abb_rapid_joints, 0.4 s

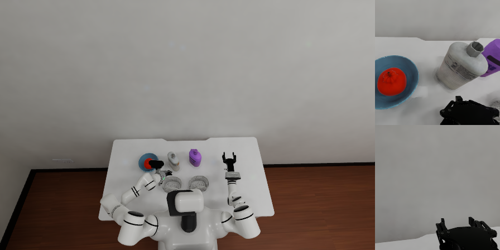R joints 24 119 -7 8 -64 -73 5, 481 -320 139, 100 -5 2, -5 -100 -4, 62. L joints -25 -95 130 103 -28 -58 -51, 380 120 115, 47 -27 -84, -20 -96 19, 0. Camera -105 20 1464, 54 -3 -84, -5 -100 1
T_ROB_R: MoveAbsJ [24.0,118.7,-6.8,7.7,-64.1,-73.0,5.2], vmax, fine, tool0;
T_ROB_R: g_MoveTo 62.0;
T_ROB_L: MoveAbsJ [-25.2,-95.3,130.1,103.1,-27.5,-58.1,-51.5], vmax, fine, tool0;
T_ROB_L: g_MoveTo 0.0;

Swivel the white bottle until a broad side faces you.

T_ROB_L: MoveAbsJ [-27.8,-101.0,131.7,89.4,-26.3,-50.3,-49.0], vmax, fine, tool0;
